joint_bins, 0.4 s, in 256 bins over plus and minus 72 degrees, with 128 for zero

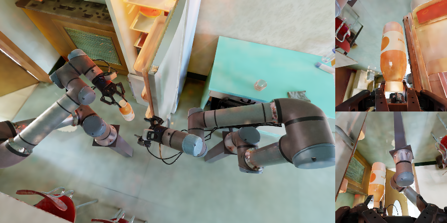R joints 180 -90 119 -176 -110 13, -39 155 365, 35 79 -50, -91 41 0, 88. L joints 52 -137 132 -86 -149 89, 84 261 370, -53 -68 -51, 79 -61 0, 37. Camera -278 13 1130, 40 1 -92, 6 -100 1

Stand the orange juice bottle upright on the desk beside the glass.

123 141 122 120 132 125 254 95 121 134 95 138 87 3
